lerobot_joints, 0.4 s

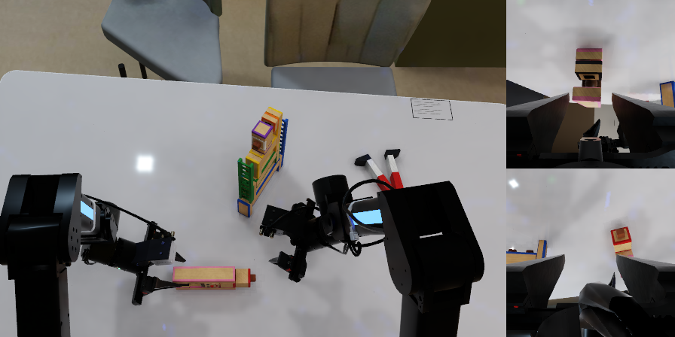R joints 11 123 60 -9 -30 -58, 359 -83 98, 11 58 -81, -95 30 8, 65. L joints 1 144 71 -29 54 104, 324 126 61, -11 -78 -61, 99 -11 -4, 53. Camera 6 -11 1023, 50 -2 -86, -4 -100 1
{"right_j1.pos": 11.4, "right_j2.pos": 123.2, "right_j3.pos": 59.7, "right_j4.pos": -9.1, "right_j5.pos": -30.0, "right_j6.pos": -58.2, "right_grip.pos": 78, "left_j1.pos": 1.3, "left_j2.pos": 144.1, "left_j3.pos": 71.2, "left_j4.pos": -28.5, "left_j5.pos": 54.1, "left_j6.pos": 104.1, "left_grip.pos": 63}

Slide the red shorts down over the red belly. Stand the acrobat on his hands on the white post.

{"right_j1.pos": 0.7, "right_j2.pos": 126.2, "right_j3.pos": 73.5, "right_j4.pos": -26.4, "right_j5.pos": -17.7, "right_j6.pos": -48.7, "right_grip.pos": 79, "left_j1.pos": -8.7, "left_j2.pos": 134.4, "left_j3.pos": 69.2, "left_j4.pos": -28.7, "left_j5.pos": 39.8, "left_j6.pos": 89.1, "left_grip.pos": 72}
